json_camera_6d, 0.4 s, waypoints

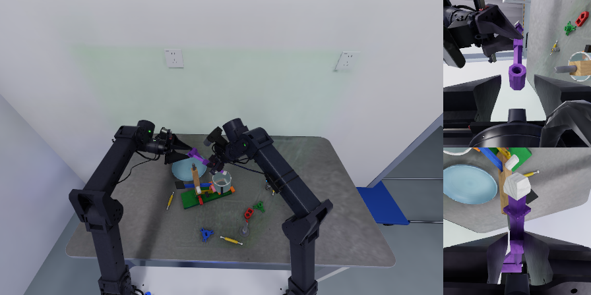R -47 62 691, -66 37 65, -41 55 -73, 16. L -131 18 705, 97 18 18, -25 69 67, 43. Camera 849, 0 -70 -71
{"right": {"position": [-0.047, 0.062, 0.691], "rotation": [0.631, 0.745, 0.216, -0.407, 0.555, -0.726], "gripper": 0.016}, "left": {"position": [-0.131, 0.018, 0.705], "rotation": [0.006, 0.697, -0.717, -0.255, 0.694, 0.673], "gripper": 0.043}}

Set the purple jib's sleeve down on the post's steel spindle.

{"right": {"position": [-0.047, 0.062, 0.691], "rotation": [0.631, 0.746, 0.216, -0.407, 0.554, -0.726], "gripper": 0.000}, "left": {"position": [-0.117, 0.018, 0.709], "rotation": [0.006, 0.697, -0.717, -0.270, 0.691, 0.670], "gripper": 0.044}}
